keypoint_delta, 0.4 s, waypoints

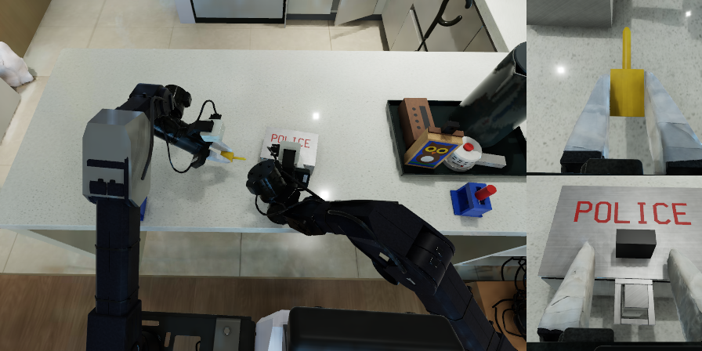R 59 630 353, 13 41 90, 99 1 -15, 49. L -90 628 354, 76 64 -12, -16 0 -99, 21. Camera 691, 0 90 43, 100 0 0

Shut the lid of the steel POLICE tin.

R499508498496500501505499500 L500500500503500521497500479
